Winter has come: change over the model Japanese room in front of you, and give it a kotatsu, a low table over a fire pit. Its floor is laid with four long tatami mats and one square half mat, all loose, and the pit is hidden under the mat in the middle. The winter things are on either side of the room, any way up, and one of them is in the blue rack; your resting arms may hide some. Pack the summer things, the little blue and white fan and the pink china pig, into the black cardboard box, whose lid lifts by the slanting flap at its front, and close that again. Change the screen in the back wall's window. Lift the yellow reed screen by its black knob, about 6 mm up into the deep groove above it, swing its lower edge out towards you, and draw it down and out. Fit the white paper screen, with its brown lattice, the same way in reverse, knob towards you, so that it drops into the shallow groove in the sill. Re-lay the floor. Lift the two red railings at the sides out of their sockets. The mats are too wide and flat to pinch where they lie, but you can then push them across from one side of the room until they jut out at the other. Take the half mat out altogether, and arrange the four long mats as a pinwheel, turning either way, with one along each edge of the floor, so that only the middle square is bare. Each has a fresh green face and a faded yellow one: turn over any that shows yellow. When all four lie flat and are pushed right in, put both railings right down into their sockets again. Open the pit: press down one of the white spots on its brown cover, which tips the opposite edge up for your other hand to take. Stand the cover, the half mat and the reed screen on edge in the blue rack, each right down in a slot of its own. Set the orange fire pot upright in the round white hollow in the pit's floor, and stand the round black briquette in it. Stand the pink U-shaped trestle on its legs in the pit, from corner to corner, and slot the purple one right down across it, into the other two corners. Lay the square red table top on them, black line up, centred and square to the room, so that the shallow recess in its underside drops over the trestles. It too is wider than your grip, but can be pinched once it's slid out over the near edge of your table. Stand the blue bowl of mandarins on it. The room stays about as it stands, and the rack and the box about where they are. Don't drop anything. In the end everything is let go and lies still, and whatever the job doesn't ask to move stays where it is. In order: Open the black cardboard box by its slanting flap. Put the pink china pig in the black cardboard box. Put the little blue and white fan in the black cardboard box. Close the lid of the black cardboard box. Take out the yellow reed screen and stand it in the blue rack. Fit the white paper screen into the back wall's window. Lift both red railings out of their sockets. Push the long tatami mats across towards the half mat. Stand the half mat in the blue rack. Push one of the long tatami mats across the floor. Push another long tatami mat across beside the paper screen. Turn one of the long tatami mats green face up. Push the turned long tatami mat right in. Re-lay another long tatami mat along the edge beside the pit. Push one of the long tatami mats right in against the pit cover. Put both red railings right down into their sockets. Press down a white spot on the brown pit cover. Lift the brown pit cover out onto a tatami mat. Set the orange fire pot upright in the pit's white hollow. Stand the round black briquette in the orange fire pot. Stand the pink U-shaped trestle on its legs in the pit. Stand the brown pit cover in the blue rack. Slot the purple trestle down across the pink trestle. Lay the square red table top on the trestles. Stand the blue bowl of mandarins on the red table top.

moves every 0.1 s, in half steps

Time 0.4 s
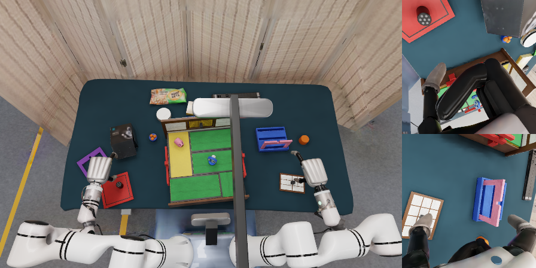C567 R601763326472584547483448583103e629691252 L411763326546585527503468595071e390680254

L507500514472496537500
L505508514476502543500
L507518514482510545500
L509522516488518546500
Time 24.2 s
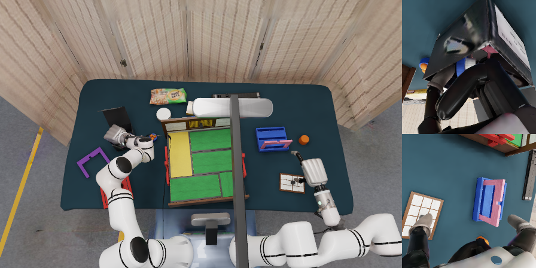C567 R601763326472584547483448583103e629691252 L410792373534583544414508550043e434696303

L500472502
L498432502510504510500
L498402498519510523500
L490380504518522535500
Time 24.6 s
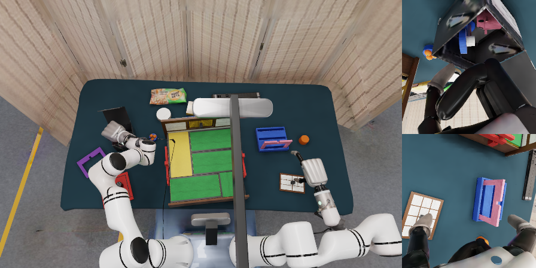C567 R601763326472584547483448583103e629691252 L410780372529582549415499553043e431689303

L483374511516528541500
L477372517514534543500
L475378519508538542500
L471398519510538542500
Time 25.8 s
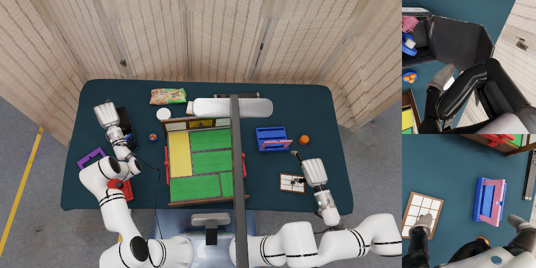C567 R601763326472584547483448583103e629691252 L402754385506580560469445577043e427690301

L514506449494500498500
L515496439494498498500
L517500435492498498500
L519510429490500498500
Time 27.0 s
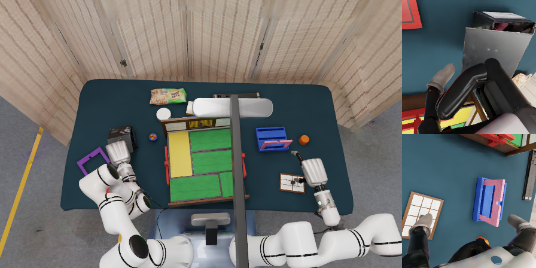C567 R601763326472584547483448583103e629691252 L415778346514590541466465587046e423701297

L509590478488500495500
L504582490488500497500
L502572498490500498500
L500552502494500498500
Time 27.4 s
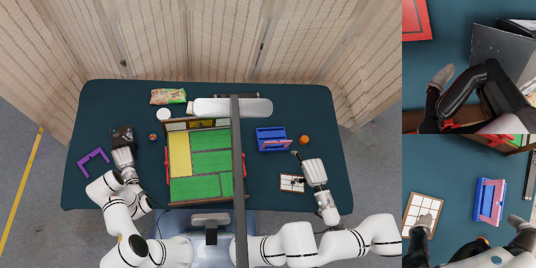C567 R601763326472584547483448583103e629691252 L416792345516592535465472589046e425709295

L500538502494498498500
L498518502
L498506500
L500506498
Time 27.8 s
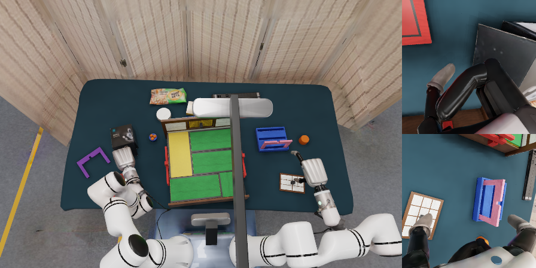C567 R601763326472584547483448583103e629691252 L416796345516593534465474590046e426711294

L500506498
L500506496
L500504496
L500504496
L500504496
hold
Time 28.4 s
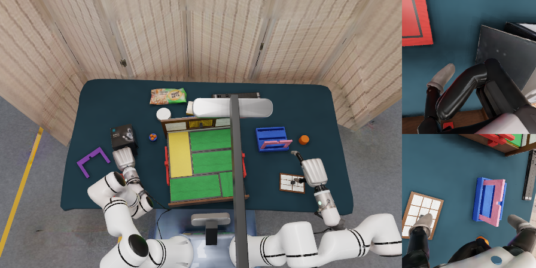C567 R601763326472584547483448583103e629691252 L416797345516593533464475590046e426711294

hold
hold
hold
L500486496502500500485
L502474490500500500485
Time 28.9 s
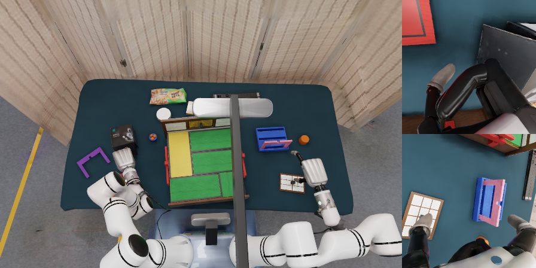C567 R601763326472584547483448583103e629691252 L416796344517593533464475590040e425710295

L524450495502506496494
L548430504502512490500
L579430523506528492500
L598438538510542496500
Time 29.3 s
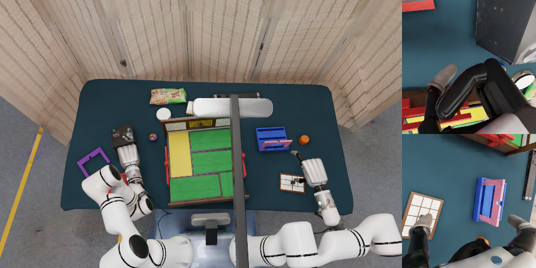C567 R601763326472584547483448583103e629691252 L428784345526591532476474594037e425702298

L600454536512550505500
L591460534515554513500
L583470528517554517500
L579474525519552519500
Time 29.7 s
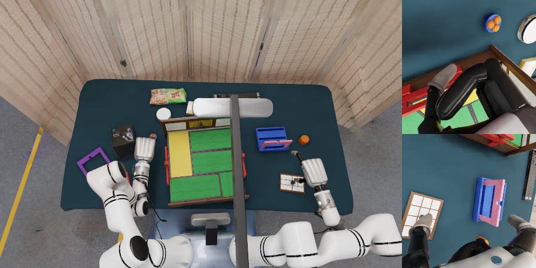C567 R601763326472584547483448583103e629691252 L447777352529590531515464592037e430700301

L575480523519550521500
L575482523521550523500
L573484521523550525500
L573486519523548525500
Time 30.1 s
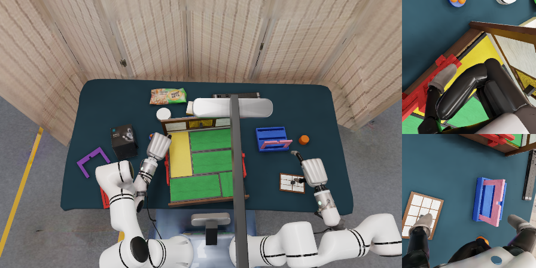C567 R601763326472584547483448583103e629691252 L462773356525590535551457574037e436701302

L573490519525546527500
L573492519527544531500
L575494517527542533500
L575494519527540533500
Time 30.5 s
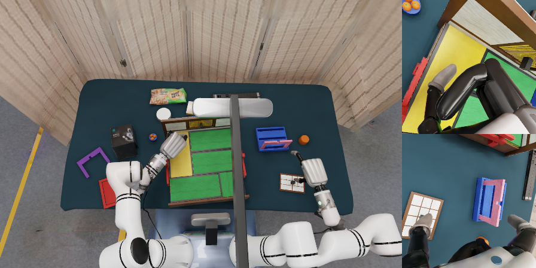C567 R601763326472584547483448583103e629691252 L476771361517587546580460546037e443703304

L575498519526536535500
L577498517528534537500
L579500515530530539500
L579502517532524541500
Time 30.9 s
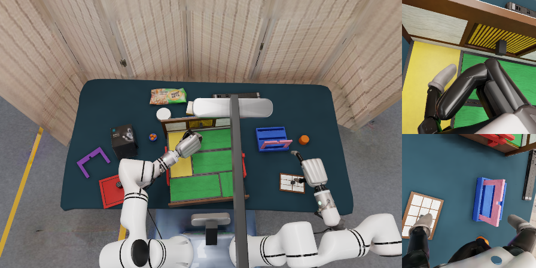C567 R601763326472584547483448583103e629691252 L491771365505578562596479519037e453703304

L577506521530518543500
L577506525528512543500
L545506528515506525500
L517506529504504506500
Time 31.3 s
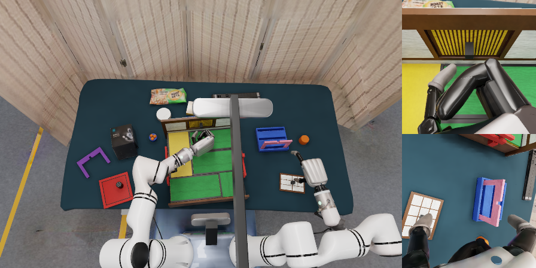C567 R601763326472584547483448583103e629691252 L503772370493567574599499510037e463702304

L499504520
L500504504
hold
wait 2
L500502508
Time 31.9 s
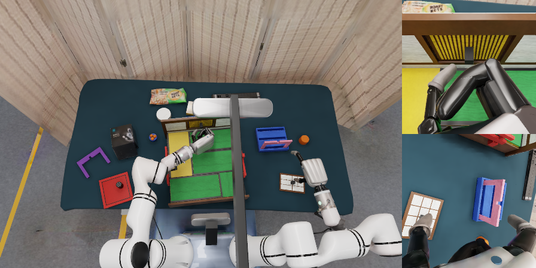C567 R601763326472584547483448583103e629691252 L503772372493567574599500510036e462703304

L499504514
L495508526
L495512534
L495508528
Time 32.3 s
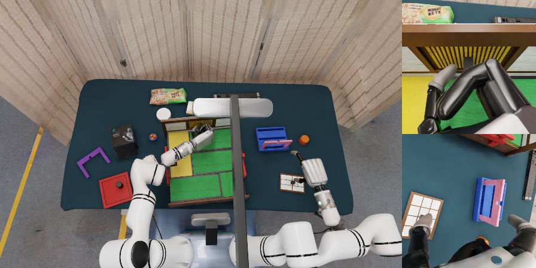C567 R601763326472584547483448583103e629691252 L502774377493567574599499510036e460706303

L497506518
L498504508
hold
hold
